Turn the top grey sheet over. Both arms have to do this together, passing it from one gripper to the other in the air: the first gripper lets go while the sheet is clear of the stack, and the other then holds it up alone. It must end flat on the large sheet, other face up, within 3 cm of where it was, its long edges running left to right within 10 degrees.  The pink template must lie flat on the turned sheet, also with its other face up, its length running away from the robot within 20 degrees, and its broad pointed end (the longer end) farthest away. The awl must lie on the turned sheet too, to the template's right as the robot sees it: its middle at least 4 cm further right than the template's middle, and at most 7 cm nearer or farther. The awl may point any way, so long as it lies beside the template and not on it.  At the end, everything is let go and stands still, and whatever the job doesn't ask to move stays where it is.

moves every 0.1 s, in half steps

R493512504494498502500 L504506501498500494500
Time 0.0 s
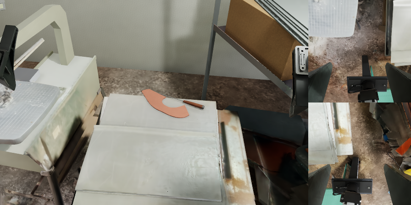C544 R571592341505587549599501487087 L418591363508587550599500485087

R485524506487498504500 L509510502496500487500
R468548513479496506483 L518520503495500476500
R458564521473498508483 L526528505494500466500
R459566522473498508490 L533530505494502464500
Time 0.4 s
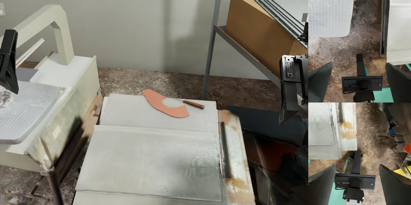C544 R565600343500593538599504490071 L418595363514588546599491487087

R461568524476500505480 L540530501495502462489
R461568522480502504481 L546532501497502461489
R457570525482502503489 L547532497497502459493
R472548519488504503500 L540512493501502468500
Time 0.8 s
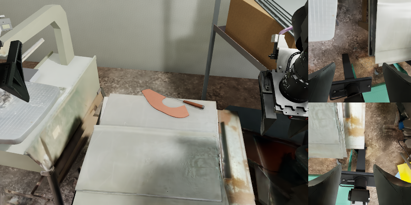C544 R558611346496597526599506491052 L423604364528587541596474489077

R472550519488502503484 L541512492503502468489
R468556520488502503484 L546520493505500467489
R459570522484500503491 L552532491500500463494
R470554517488502501500 L541518490499500469500
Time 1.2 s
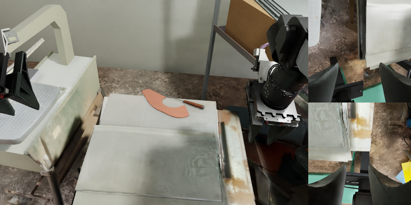C544 R553621349494598518599507492036 L428611364539583540592461490066

R472554517488502503494 L543522492499500469489
R468558520488500503494 L546528495503500466489
R461572522485500504500 L551542489498500463494
R469558515487500504500 L544524487497502470500
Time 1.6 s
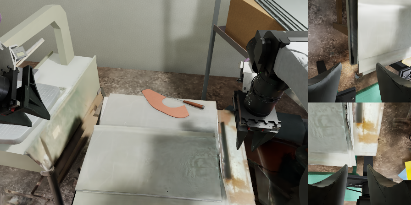C544 R548631351493599510599508492031 L433621364549578538586449493056

R470556513488500503500 L545524489497502468495
R468560518489500505500 L548530494500502465495
R460576520485498506500 L554546491497502461500
R468560511487500506500 L544524487497502470500
